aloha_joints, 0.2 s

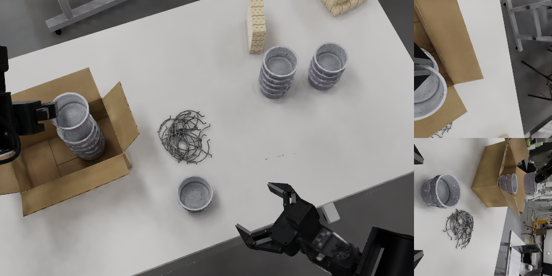R joints 15 -49 33 -124 -31 11 -12, 350 -100 118, 74 53 -42, 58 -81 0, 96. L joints -65 39 -50 -68 75 67 0, 617 227 205, 42 -40 -81, -34 -90 27, 7. Camera 152 48 1105, 34 -10 -94, -28 -96 0
[-1.127, 0.689, -0.872, -1.181, 1.318, 1.162, 0.003, 0.07, 0.263, -0.855, 0.576, -2.161, -0.535, 0.195, -0.211, 0.90]

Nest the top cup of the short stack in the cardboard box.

[-1.099, 0.681, -0.905, -1.145, 1.272, 1.103, -0.043, 0.00, 0.241, -0.823, 0.598, -2.132, -0.514, 0.198, -0.206, 0.90]
